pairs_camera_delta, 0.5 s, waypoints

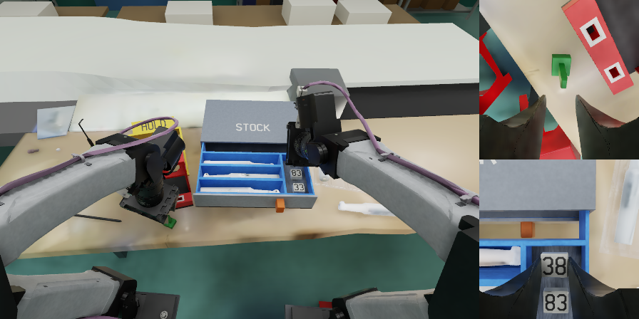R 144 -9 647, -2 -13 99, 100 3 3, 26. L -179 133 608, -23 49 84, 32 -78 54, 31. Camera 628, 2 -64 -77

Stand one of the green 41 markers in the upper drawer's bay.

R: position x=+2 y=-22 z=-31 rotation rx=+4.8 ry=-0.8 rz=+0.8 grip=-26 | L: position x=-4 y=-8 z=+2 rotation rx=+4.7 ry=-5.7 rz=+8.3 grip=+1
